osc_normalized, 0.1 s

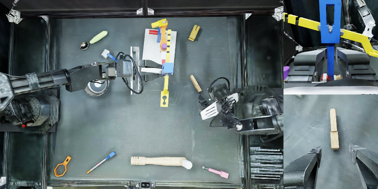R 70 -240 63, 60 32 -74, 46 -89 -1, 39. L 125 -64 237, -1 -100 1, -100 1 -8, 12. Camera 1 -7 855, 8 2 -100, 0 -100 -2

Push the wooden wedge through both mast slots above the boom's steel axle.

[0.020, 0.011, -0.035, -0.002, -0.003, 0.004, -0.28, 0.000, 0.000, 0.000, 0.000, 0.000, 0.000, 1.00]
